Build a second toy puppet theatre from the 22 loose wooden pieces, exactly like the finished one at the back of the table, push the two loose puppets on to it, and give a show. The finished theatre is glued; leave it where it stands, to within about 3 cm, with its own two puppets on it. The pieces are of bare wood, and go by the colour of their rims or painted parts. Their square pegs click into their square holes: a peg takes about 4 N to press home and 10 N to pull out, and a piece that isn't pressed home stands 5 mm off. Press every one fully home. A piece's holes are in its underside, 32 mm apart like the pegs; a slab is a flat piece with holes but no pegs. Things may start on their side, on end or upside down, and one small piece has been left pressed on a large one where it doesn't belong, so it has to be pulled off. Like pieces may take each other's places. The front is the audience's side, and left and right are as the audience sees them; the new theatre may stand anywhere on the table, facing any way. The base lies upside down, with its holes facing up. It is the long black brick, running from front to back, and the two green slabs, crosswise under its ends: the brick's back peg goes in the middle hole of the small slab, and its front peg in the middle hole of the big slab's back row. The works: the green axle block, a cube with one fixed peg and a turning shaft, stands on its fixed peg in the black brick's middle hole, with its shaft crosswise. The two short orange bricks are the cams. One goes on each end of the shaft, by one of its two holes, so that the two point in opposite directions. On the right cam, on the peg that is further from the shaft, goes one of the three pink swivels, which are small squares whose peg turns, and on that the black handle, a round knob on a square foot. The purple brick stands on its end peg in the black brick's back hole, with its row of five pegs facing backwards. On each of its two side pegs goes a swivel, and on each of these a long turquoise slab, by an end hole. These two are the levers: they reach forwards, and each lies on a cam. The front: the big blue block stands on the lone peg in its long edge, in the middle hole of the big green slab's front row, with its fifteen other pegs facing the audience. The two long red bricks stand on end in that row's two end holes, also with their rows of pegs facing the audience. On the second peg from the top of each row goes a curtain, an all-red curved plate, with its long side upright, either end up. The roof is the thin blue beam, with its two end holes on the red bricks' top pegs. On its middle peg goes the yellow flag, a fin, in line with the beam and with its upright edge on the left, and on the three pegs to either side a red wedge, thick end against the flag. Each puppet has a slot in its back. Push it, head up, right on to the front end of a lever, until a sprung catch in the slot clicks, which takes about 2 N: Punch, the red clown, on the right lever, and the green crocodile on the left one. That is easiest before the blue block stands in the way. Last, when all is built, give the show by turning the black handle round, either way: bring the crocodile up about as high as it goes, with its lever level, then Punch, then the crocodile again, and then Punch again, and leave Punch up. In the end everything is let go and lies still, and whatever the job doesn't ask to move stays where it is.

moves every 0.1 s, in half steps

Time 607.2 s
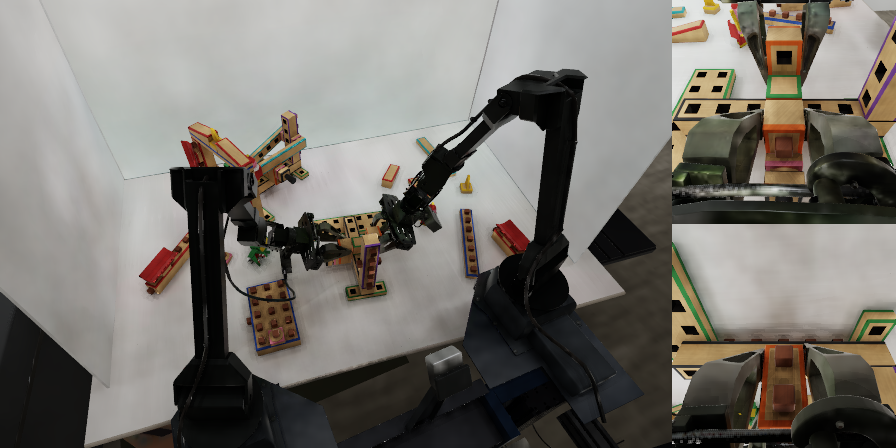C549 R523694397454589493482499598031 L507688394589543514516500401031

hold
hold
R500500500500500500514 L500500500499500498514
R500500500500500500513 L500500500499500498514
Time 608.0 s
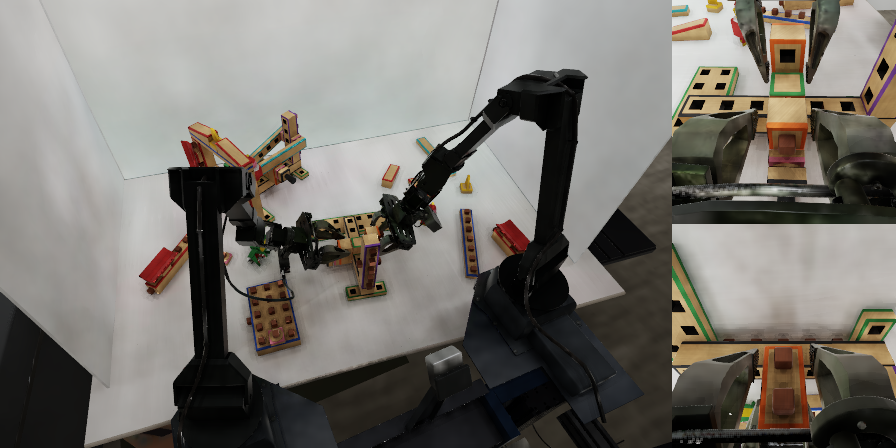C549 R523693397455589493483499598043 L506688394589543515517500401044

L506500498
L504500499
L504502499
hold
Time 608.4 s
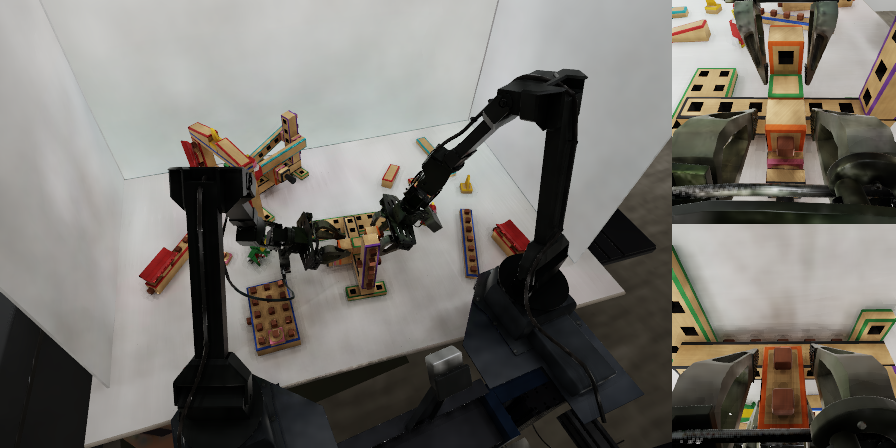C549 R523694397455589493483499599043 L507688394589543515517500401044

hold
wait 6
R511482501498502501500 L479488500
R523466502496502501500 L455476497499496498500
R534450500 L431462491502498499500
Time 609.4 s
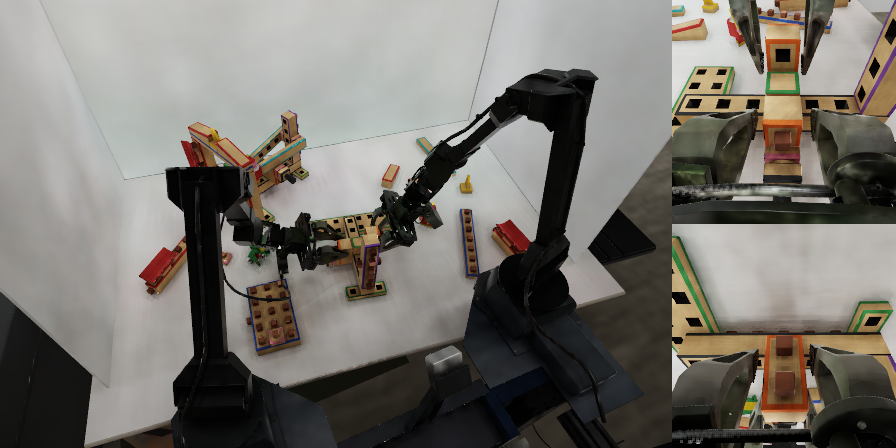C549 R523690397454588493483499598043 L505688393589543513516498401044

R544448502 L418450484503500500500
R543440495496498498500 L416450448507520508467
R541436489496494498500 L418454414512538514467
R513432478497472497486 L415462389513554521474
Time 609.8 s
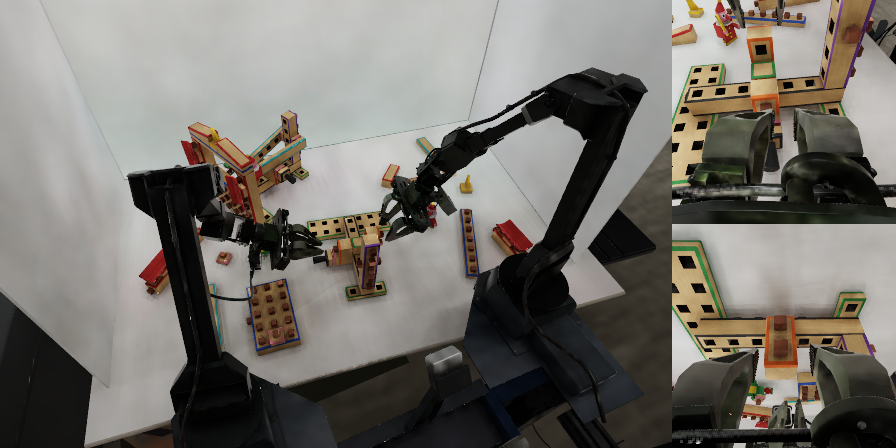C549 R529678397454588490480501598040 L490679384588547502501503400011

R484430472502454496486 L409470375512564526491
R440434467508436493486 L399486373508564528500
R408438461513422494493 L390500376503562531500
R389450451516416494500 L400526393499550527500
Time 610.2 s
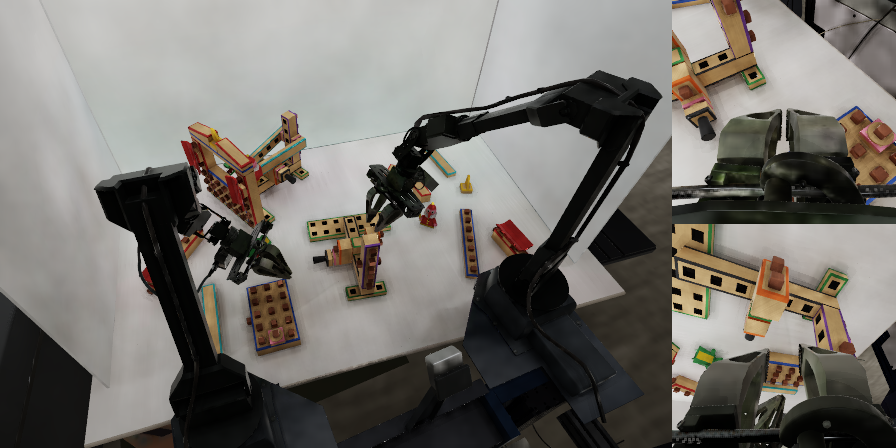C549 R518665391463590478444497583024 L472678363574561473463504407002

R385462443515418493500 L413546414497542524500
R386478435516422491500 L449556444496526514500
R387488431518424490500 L478558469497512505500
R390504418522426489500 L494538481
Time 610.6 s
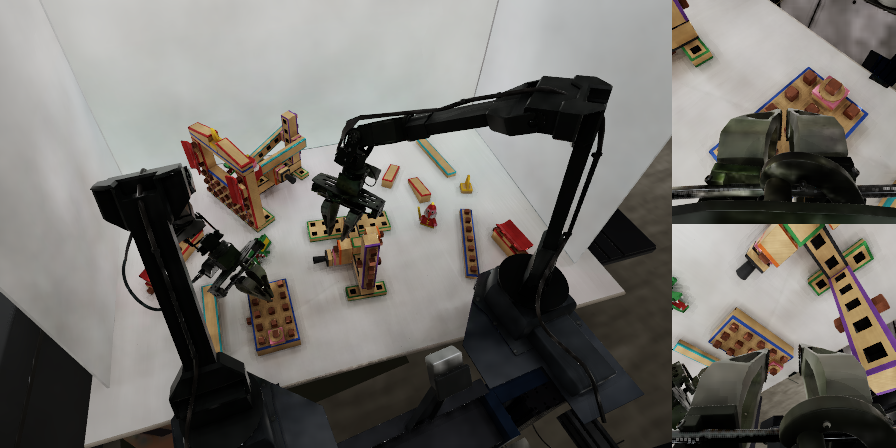C549 R497661379480595474412494546024 L464686356564567463450500413002

R392514408525428489500 L498516486
R397524399528430492500 L500506487
R405530392529432494500 L498504489
R413538387530436495500 L498502489
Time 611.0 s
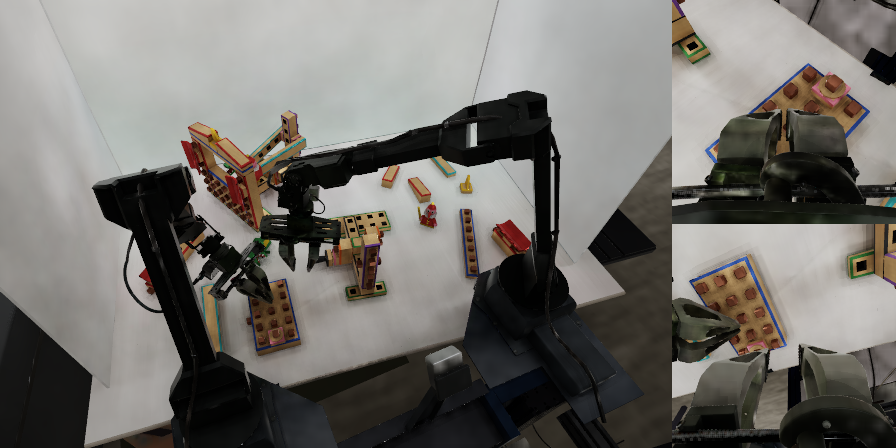C549 R479665360495599485400495504024 L464687355564567463450500413002

R416542385530440498500 L500504487
R430548397527450501500 L499502493
R438550413524458503500 L499502496
R461550457515476503500
